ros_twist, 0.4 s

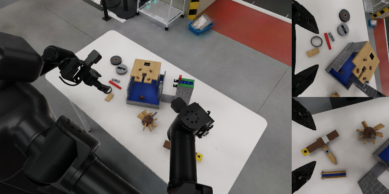R 397 -388 101, 2 9 -100, 97 -25 0, 95. L 396 118 104, 55 -15 -82, -25 -97 0, 95. Camera 17 -490 976, 42 37 -83, 65 -76 -1

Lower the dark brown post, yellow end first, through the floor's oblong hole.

right_twist: {linear: {x: -0.021, y: 0.035, z: -0.013}, angular: {x: -0.07, y: 0.02, z: 0.28}}
right_gripper: {position: 0.084}
left_twist: {linear: {x: 0.000, y: 0.000, z: 0.000}, angular: {x: 0.00, y: 0.00, z: 0.00}}
left_gripper: {position: 0.095}
